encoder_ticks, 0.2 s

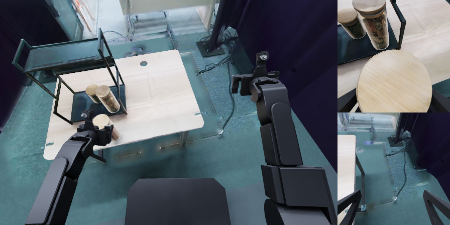R joints -6 9 -1 -97 0 0 48, 601 -272 268, 83 -11 -55, -3 -99 15, 99. L joints -15 -19 4 94 18 -9 -31, 464 304 146, 75 -10 -65, -12 -99 0, 65. Torso joints 57. Base. Camera 218 25 715, 47 2 -88, -1 -100 -2
1975,2146,2037,939,2051,2048,2592,99,1879,1831,2090,3122,2257,1945,1691,65,57,0,0,2048

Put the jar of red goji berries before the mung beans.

1975,2146,2037,939,2051,2048,2592,99,1876,1829,2092,3127,2261,1944,1691,24,57,0,0,2048
